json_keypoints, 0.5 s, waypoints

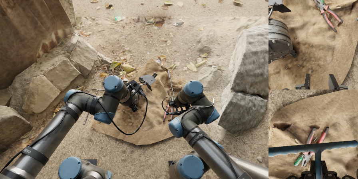R 343 -280 232, 20 2 -98, -11 99 0, 11. L 318 -13 293, 17 -27 -95, -82 -57 2, 34. Camera -112 -24 1110, 55 0 -83, -1 -100 -1
{"right": {"points": [318.6, -282.2, 349.7, 344.6, -295.3, 232.2, 341.3, -264.4, 232.1]}, "left": {"points": [297.5, 19.6, 406.8, 295.8, -28.7, 293.7, 339.7, 2.1, 292.6]}}

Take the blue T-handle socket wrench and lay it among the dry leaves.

{"right": {"points": [337.9, -241.2, 356.5, 359.5, -242.7, 238.0, 348.0, -226.4, 237.4]}, "left": {"points": [297.4, 19.7, 406.7, 295.3, -29.0, 293.7, 340.0, 2.3, 292.5]}}
